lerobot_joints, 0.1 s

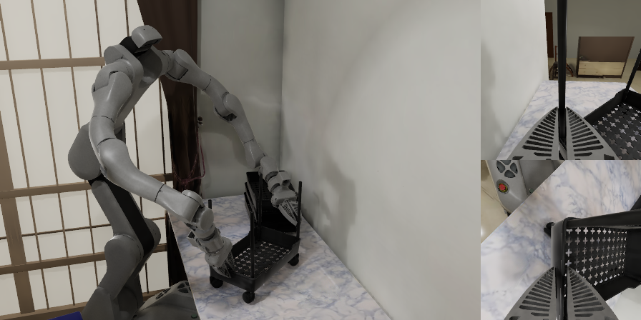R joints -27 -52 -41 -69 -75 61 11, 437 -233 102, 13 49 -86, 22 83 51, 18. L joints 3 38 110 -50 -77 -40 -22, 604 72 181, 59 -73 -34, -78 -63 1, 10. Camera 972 -1612 1061, -32 88 -34, 94 34 0
{"right_j1.pos": -26.6, "right_j2.pos": -51.9, "right_j3.pos": -40.5, "right_j4.pos": -68.8, "right_j5.pos": -75.2, "right_j6.pos": 61.4, "right_j7.pos": 10.9, "right_grip.pos": 15, "left_j1.pos": 3.5, "left_j2.pos": 37.7, "left_j3.pos": 110.4, "left_j4.pos": -49.6, "left_j5.pos": -77.1, "left_j6.pos": -39.6, "left_j7.pos": -22.0, "left_grip.pos": 8}

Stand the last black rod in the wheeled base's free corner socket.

{"right_j1.pos": -26.6, "right_j2.pos": -51.9, "right_j3.pos": -40.5, "right_j4.pos": -68.8, "right_j5.pos": -75.2, "right_j6.pos": 61.4, "right_j7.pos": 10.9, "right_grip.pos": 12, "left_j1.pos": 2.9, "left_j2.pos": 38.6, "left_j3.pos": 111.4, "left_j4.pos": -51.7, "left_j5.pos": -75.4, "left_j6.pos": -39.9, "left_j7.pos": -19.2, "left_grip.pos": 0}
